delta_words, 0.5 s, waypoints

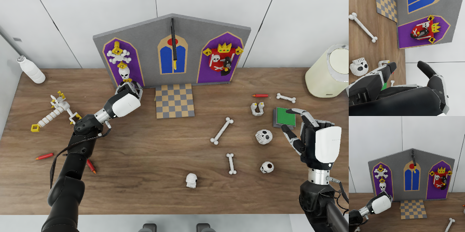R 322 618 265, -40 47 78, 4 -85 53, 39, tips -10 124 179, -7 185 173, -12 129 110, -34 125 105, -51 127 109. L -177 767 481, -14 28 95, 99 4 13, 29, tips 53 131 170, 49 181 163, 41 131 105, 62 128 97, 78 128 96. Camera 849, 0 91 41, 100 0 0

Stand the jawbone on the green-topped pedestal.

R right 11 down 91 away 89 tipnear 30 ccw 5 tipright 19 close 2m500500500 L left 31 up 49 near 85 tipnear 6 tipright 23 open 8t500501500i500500500
